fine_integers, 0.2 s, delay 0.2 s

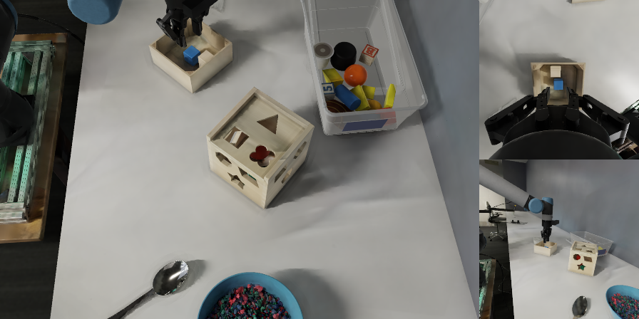R 470 85 93, 1 0 -100, -73 -69 -1, 38. Camera 542 -604 841, 2 45 -89, 100 -6 -1
47035,8451,9328,-28820,12389,-73,3787

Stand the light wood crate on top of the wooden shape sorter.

42392,4052,13471,-28834,12364,-57,3784
